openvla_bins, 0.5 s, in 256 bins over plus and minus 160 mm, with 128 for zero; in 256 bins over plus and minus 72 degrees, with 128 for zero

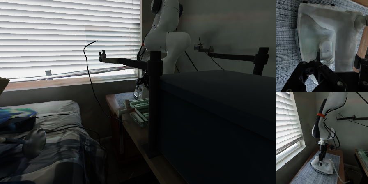R 18 -18 1286, -46 88 10, -79 -36 -49, 69. Camera 468, 0 -95 -31

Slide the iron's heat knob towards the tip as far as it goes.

129 128 125 128 128 127 205
